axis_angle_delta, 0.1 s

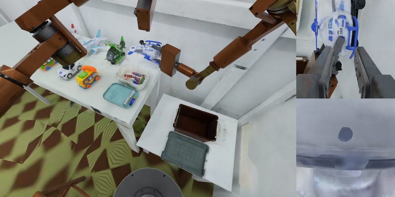R 803 -28 120, 66 75 -1, 3 -4 -100, 70. L 770 4 280, 38 -1 -92, 91 -19 38, 15. Base. Head 0 57. Camera 216 0 552, 54 1 -84, 1 -100 0

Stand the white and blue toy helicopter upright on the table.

right position: 0.6 0.5 -0.2; rotation: 0.41 0.90 -0.15 16.3; gripper: 2.9
left position: -1.4 3.5 0.8; rotation: 0.62 0.71 0.32 5.7; gripper: 1.6
base: 0.0 0.0 0.0
head: 0.0 -0.1
